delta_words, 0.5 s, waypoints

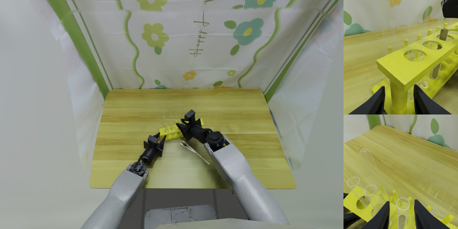R 40 737 373, -65 42 64, 73 9 68, 29. L -53 814 337, 46 20 87, 88 0 -47, 34. Base. Head -5 60. Camera 865, 0 87 50, 100 0 0

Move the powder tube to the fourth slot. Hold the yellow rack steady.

R left 1 up 1 away 1 tipaway 1 close 1 L right 2 down 1 tipaway 0 close 1
